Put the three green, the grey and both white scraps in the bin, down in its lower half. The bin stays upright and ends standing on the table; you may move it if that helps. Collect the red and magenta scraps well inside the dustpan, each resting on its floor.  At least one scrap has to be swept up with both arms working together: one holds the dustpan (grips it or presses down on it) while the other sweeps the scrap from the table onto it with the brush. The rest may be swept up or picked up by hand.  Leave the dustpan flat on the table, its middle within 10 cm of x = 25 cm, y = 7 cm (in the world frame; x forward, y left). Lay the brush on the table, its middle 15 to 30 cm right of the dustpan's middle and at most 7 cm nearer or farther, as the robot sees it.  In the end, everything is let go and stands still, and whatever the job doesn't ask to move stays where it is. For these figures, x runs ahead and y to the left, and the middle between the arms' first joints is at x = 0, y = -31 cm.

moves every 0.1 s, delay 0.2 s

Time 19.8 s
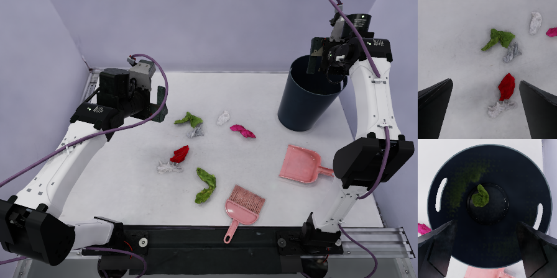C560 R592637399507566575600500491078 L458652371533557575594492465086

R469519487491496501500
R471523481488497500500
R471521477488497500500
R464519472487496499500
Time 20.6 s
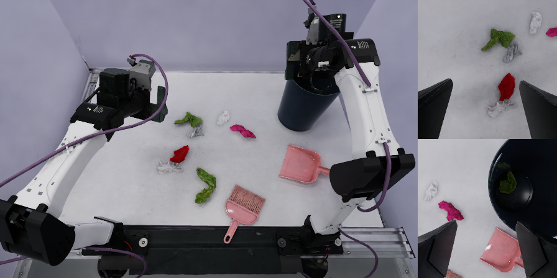C560 R569636388496572569600502504078 L458652371533557575594492465086

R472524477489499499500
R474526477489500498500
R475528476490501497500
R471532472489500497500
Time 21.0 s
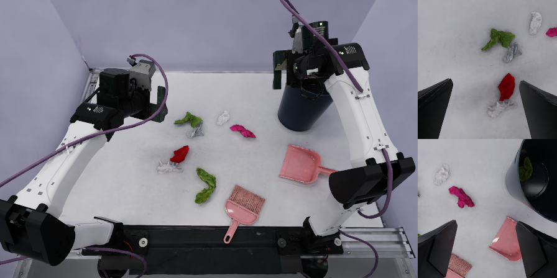C560 R560639381493576564600503507078 L458652371533557575594492465086

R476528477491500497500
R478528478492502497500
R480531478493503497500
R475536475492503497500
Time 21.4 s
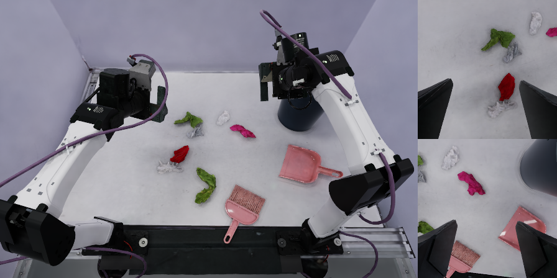C560 R551644373492581559599503510078 L458652371533557575594492465086

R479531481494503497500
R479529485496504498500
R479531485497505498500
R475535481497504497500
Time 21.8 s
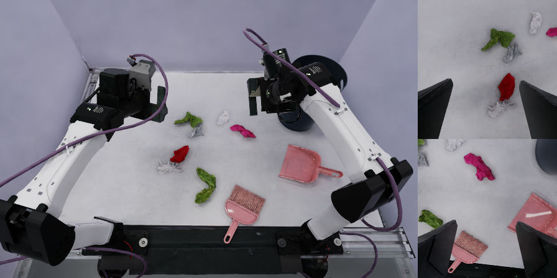C560 R544651364493585553600502510078 L458652371533557575594492465086

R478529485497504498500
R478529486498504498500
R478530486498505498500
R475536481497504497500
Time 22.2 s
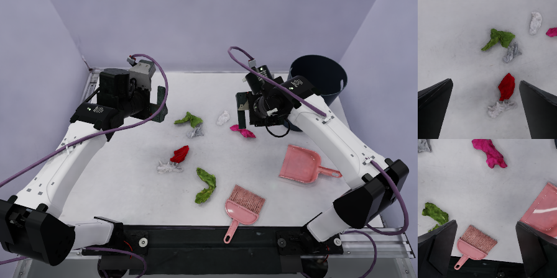C560 R536658357494587550600502509078 L458652371533557575594492465086

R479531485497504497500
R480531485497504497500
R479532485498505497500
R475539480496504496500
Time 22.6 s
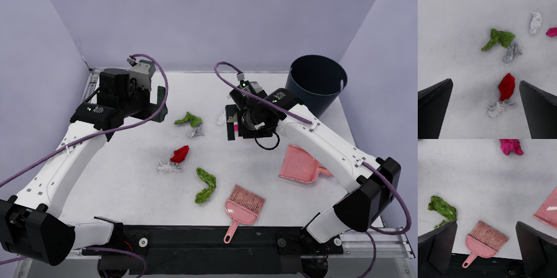C560 R529664351494588547600503507078 L458652371533557575594492465086

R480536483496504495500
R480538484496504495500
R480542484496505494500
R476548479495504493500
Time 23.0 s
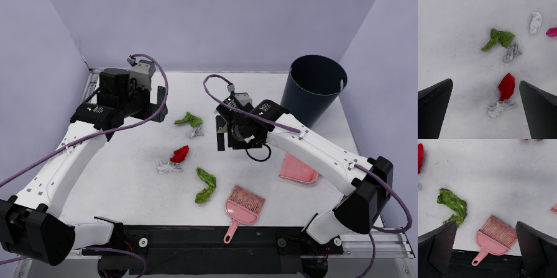C560 R521669344493589546600505506078 L458652371533557575594492465086

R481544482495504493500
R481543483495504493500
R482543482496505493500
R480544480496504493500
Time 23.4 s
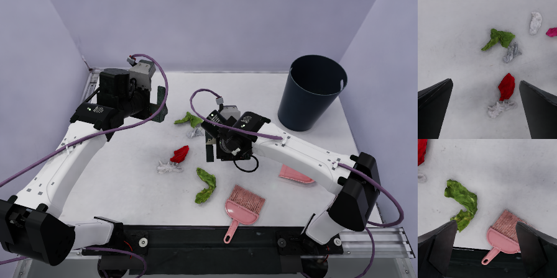C560 R513677338494591542600504505078 L458652371533557575594492465086

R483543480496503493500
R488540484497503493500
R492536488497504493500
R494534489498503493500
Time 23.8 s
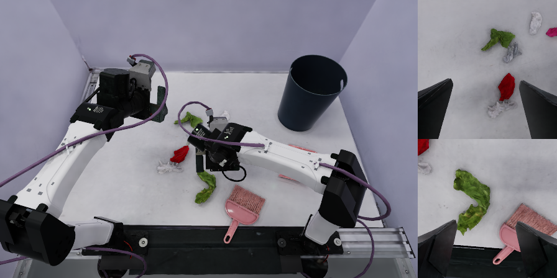C560 R506683332494592539600504504078 L458652371533557575594492465086

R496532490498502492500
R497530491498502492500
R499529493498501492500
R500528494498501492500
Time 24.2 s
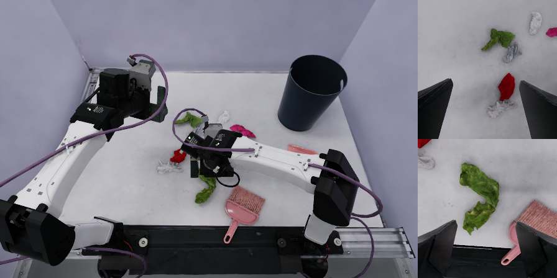C560 R502687328495593537600505502078 L458652371533557575594492465086

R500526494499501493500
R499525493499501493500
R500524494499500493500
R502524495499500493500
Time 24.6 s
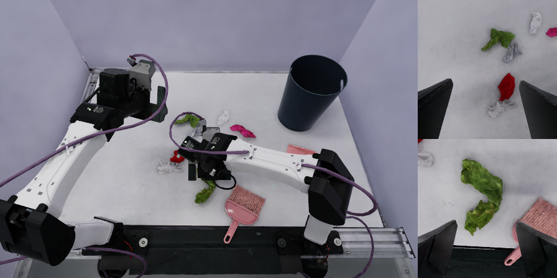C560 R501689327495593537600505501078 L458652371533557575594492465086

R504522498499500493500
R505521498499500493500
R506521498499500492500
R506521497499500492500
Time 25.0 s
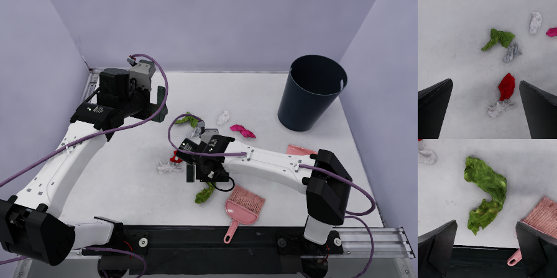C560 R500689327495593536600505501078 L458652371533557575594492465086

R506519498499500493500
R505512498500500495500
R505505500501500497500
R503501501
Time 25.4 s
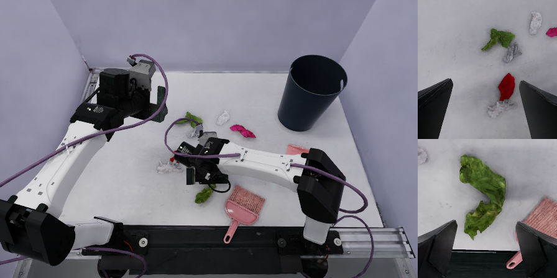C560 R501694326500594535600500501078 L458652371533557575594492465086

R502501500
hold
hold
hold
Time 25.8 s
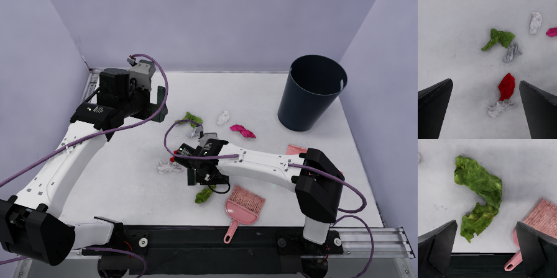C560 R501695326502593536600498501078 L458652371533557575594492465086

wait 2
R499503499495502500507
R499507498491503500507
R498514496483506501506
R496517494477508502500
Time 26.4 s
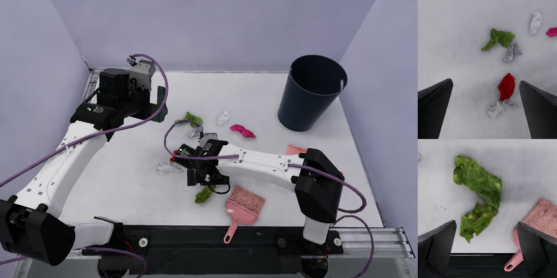C560 R501696326502594535600497500084 L458652371533557575594492465086

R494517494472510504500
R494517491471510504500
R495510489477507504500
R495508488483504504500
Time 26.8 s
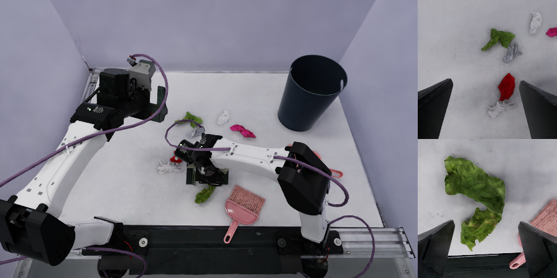C560 R501704326504599516600497492085 L458652371533557575594492465086

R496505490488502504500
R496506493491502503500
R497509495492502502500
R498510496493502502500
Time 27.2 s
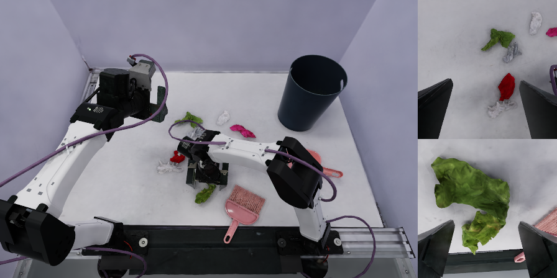C560 R500707324503600505599497490085 L458652371533557575594492465086

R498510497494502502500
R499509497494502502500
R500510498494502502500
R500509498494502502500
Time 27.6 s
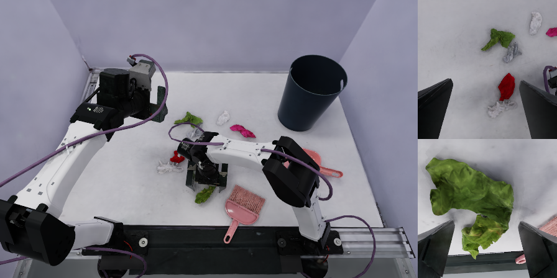C560 R500709323503600503599497490085 L458652371533557575594492465086

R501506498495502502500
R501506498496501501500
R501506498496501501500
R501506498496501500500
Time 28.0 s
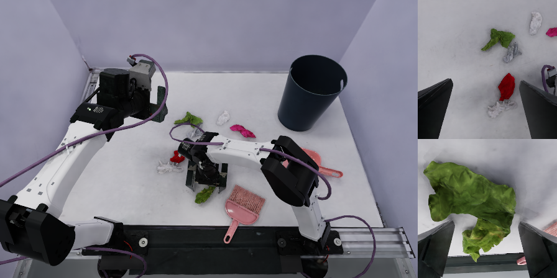C560 R500710323502600502599498489085 L458652371533557575594492465086

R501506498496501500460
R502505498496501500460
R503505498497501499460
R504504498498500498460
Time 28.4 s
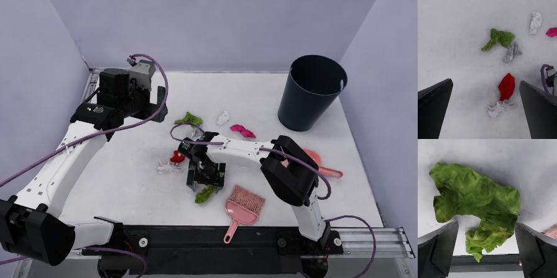C560 R499711323500600500599500489047 L458652371533557575594492465086

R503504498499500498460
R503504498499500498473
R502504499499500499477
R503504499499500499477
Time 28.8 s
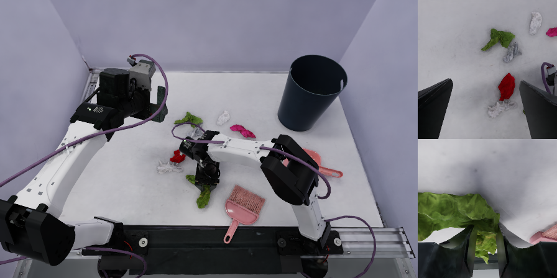C560 R499711323500600499599500488024 L458652371533557575594492465086

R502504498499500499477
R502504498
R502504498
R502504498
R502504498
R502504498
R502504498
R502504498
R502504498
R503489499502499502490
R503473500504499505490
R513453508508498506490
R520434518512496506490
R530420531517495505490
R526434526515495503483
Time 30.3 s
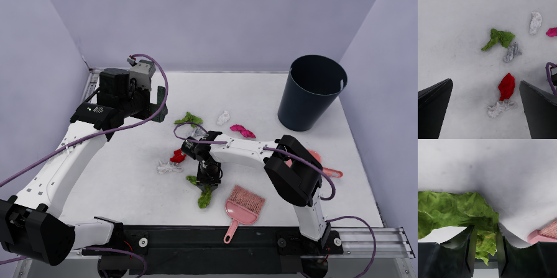C560 R501706324498600501599503488018 L458652371533557575594492465086

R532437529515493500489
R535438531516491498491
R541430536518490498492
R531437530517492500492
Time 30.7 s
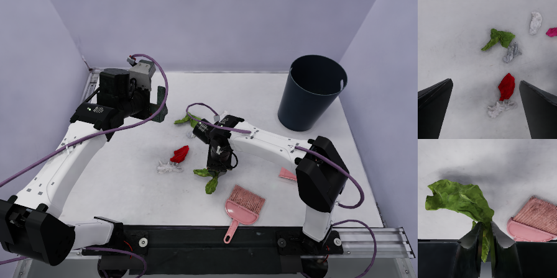C560 R510693332497599511599505491009 L458652371533557575594492465086

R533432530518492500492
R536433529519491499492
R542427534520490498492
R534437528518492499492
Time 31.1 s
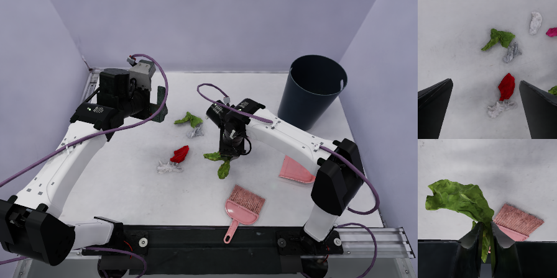C560 R519680341497597522600504496009 L458652371533557575594492465086

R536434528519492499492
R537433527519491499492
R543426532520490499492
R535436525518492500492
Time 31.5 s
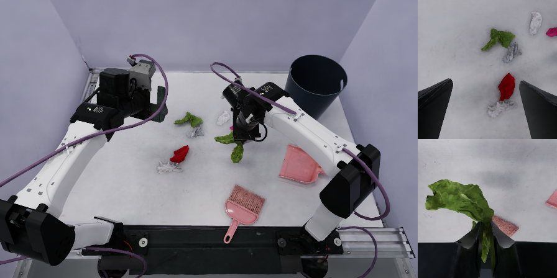C560 R529667351497594534600503502009 L458652371533557575594492465086

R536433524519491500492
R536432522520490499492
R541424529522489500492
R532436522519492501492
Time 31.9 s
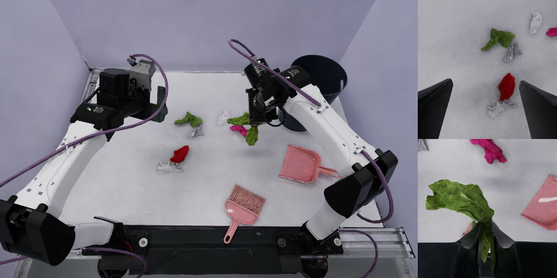C560 R539654361496589545600502507009 L458652371533557575594492465086

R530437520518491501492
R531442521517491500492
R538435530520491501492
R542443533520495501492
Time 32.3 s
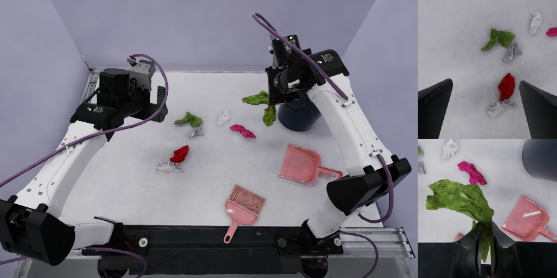C560 R550640370493582557599501510009 L458652371533557575594492465086

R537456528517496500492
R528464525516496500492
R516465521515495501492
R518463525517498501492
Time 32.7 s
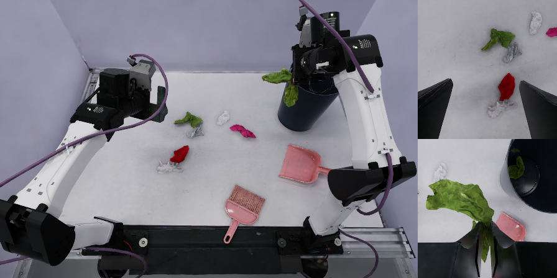C560 R566631380496575566600500507009 L458652371533557575594492465086

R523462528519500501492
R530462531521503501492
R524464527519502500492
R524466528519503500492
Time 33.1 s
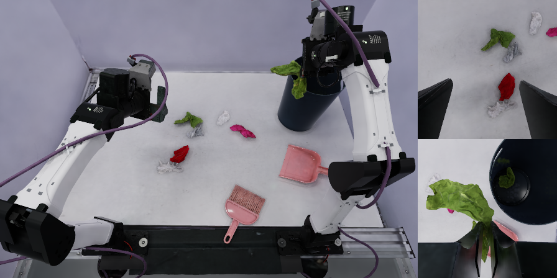C560 R574629387497571570600500504008 L458652371533557575594492465086

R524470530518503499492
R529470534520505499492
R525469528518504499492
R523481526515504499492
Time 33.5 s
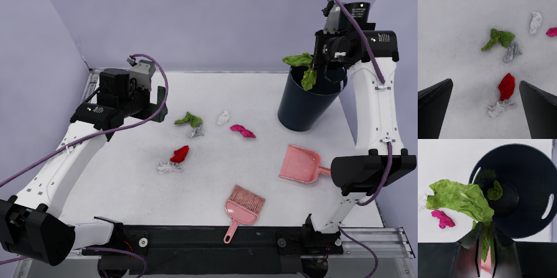C560 R583628394503565576600500497008 L458652371533557575594492465086

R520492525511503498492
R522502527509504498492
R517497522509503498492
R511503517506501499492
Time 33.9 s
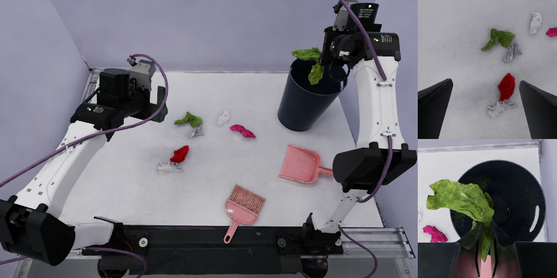C560 R591632400507563577600500491008 L458652371533557575594492465086

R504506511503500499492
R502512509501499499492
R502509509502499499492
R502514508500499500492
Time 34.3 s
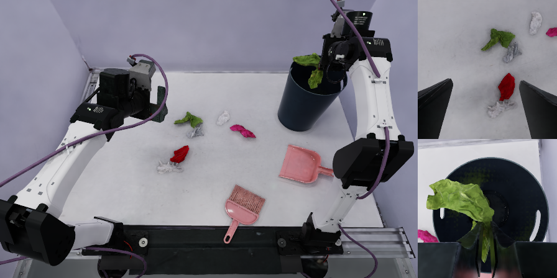C560 R593642403508567574599500489008 L458652371533557575594492465086

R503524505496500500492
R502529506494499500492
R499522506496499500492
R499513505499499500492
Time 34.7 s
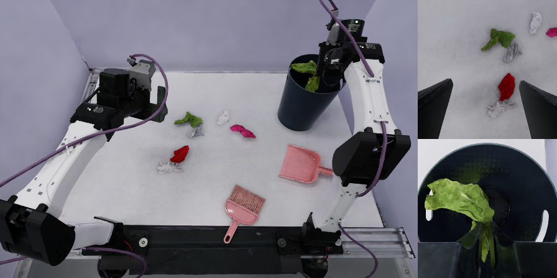C560 R594652404508573568599500488008 L458652371533557575594492465086

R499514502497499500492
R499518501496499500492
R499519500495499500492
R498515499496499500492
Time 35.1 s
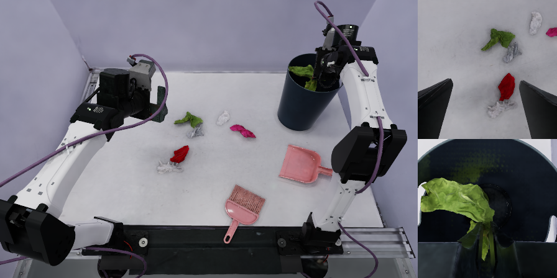C560 R595657406508574567599500488008 L458652371533557575594492465086

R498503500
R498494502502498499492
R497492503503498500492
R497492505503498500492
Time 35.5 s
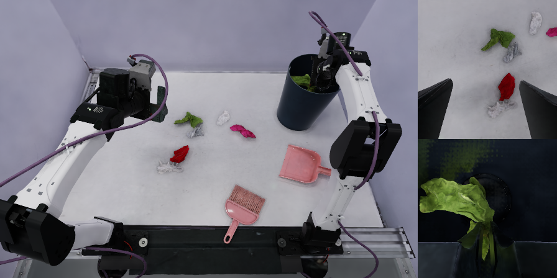C560 R595666404508580560599499487008 L458652371533557575594492465086

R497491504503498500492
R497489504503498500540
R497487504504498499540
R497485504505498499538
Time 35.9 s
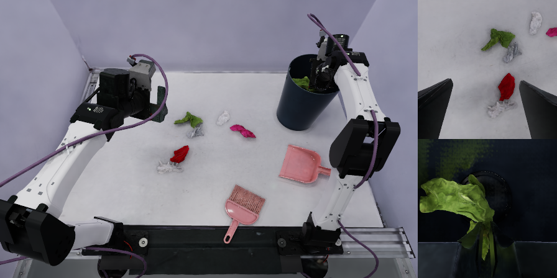C560 R595668405508581558599499487013 L458652371533557575594492465086

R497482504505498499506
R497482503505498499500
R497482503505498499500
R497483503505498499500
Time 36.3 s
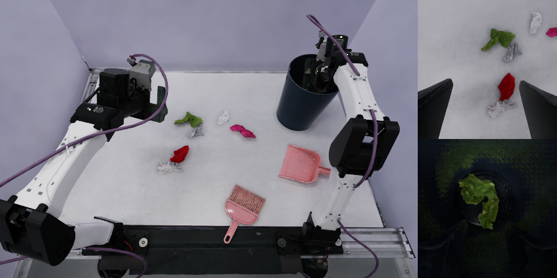C560 R595669405508581558599499487050 L458652371533557575594492465086

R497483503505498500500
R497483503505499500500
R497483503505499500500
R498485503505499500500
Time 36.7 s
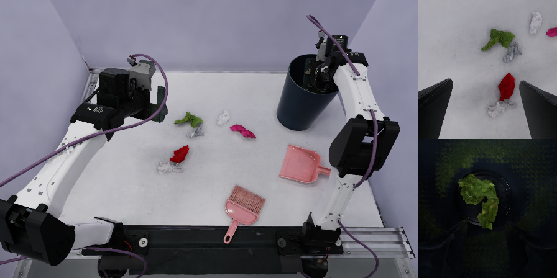C560 R595668405508581558599499488050 L458652371533557575594492465086

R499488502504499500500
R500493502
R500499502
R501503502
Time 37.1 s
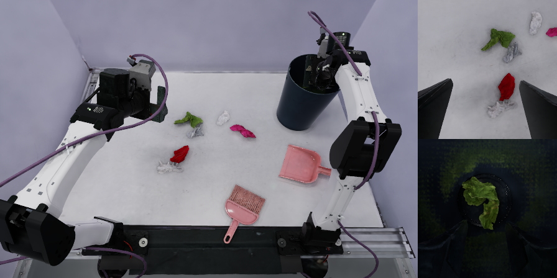C560 R595664405507578562599499489050 L458652371533557575594492465086

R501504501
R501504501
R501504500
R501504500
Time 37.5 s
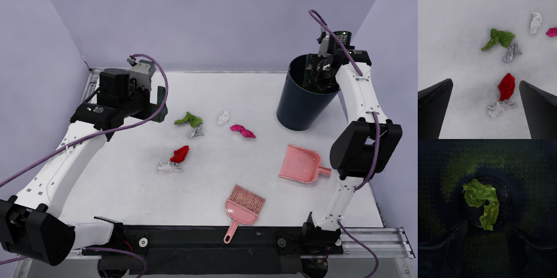C560 R595663406507578563599499489050 L458652371532557575594492465086

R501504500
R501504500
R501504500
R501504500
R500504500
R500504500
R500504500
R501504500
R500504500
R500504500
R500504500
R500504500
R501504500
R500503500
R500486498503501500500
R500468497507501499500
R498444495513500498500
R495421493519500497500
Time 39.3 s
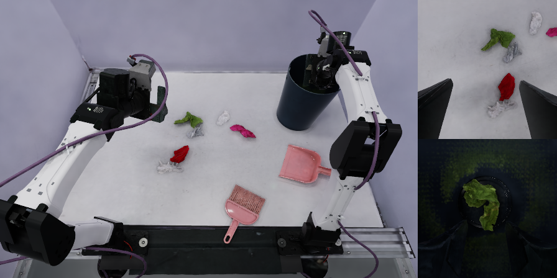C560 R595664406507578562599499489050 L458652371532557575594492465086

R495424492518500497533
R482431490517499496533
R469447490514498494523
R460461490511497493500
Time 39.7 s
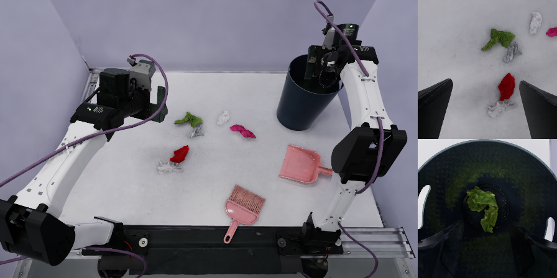C560 R594649405508569572599499490082 L458652371532557575594492465086

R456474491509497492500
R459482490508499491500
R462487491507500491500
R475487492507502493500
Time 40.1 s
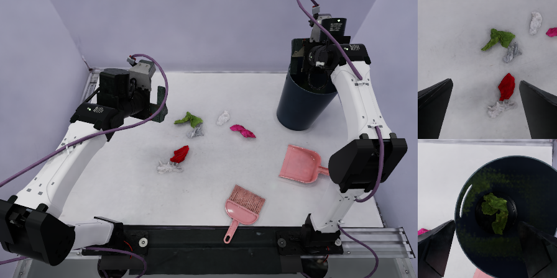C560 R578643404506564577600493498083 L458652371532557575594492465086

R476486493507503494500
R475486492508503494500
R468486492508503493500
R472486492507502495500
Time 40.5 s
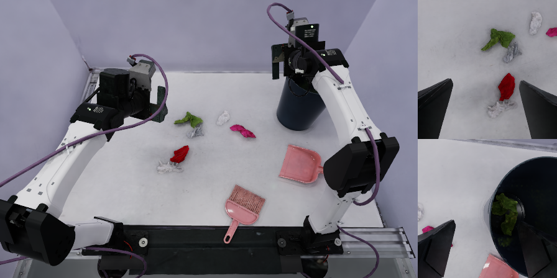C560 R567645403508562578599486502083 L458652371532557575594492465086

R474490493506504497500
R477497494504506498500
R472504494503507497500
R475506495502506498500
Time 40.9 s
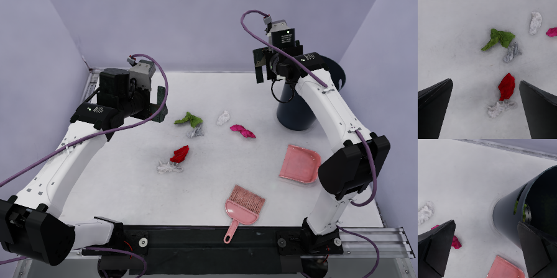C560 R555645402508560580598481505083 L458652371532557575594492465086

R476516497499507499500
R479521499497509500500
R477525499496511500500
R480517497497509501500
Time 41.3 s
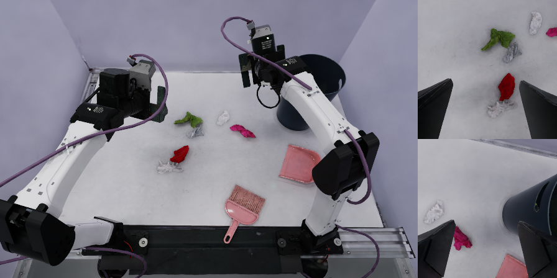C560 R545650401510561579598479504083 L458652371532557575594492465086

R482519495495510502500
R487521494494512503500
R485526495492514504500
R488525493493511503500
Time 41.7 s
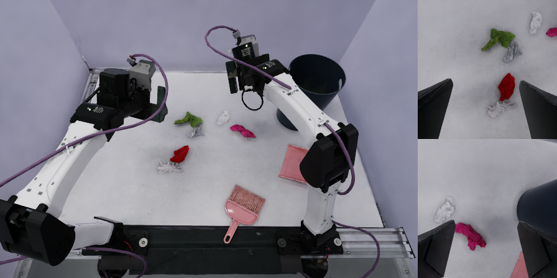C560 R536658401512565575598481501083 L458652371532557575594492465086

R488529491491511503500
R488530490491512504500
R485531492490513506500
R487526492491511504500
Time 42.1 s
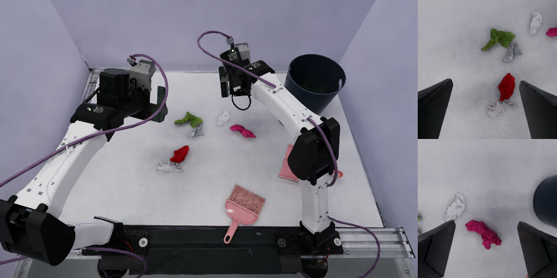C560 R530668401514572568599485496083 L458652371532557575594492465086

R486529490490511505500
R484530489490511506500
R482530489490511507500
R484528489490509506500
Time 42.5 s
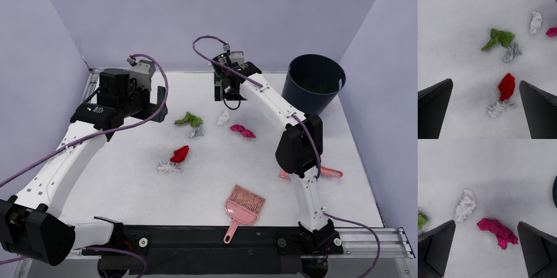C560 R525678401516578561599489488083 L458652371532557575594492465086

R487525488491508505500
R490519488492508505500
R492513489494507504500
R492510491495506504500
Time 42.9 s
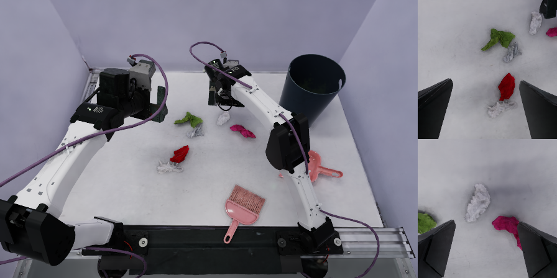C560 R520688400515583553598494482083 L458652371532557575594492465086

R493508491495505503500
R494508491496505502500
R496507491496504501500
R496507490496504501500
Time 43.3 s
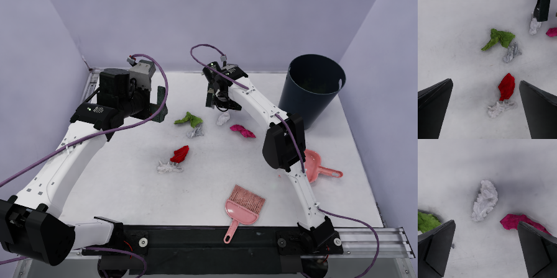C560 R517691400513585551598498479083 L458652371532557575594492465086

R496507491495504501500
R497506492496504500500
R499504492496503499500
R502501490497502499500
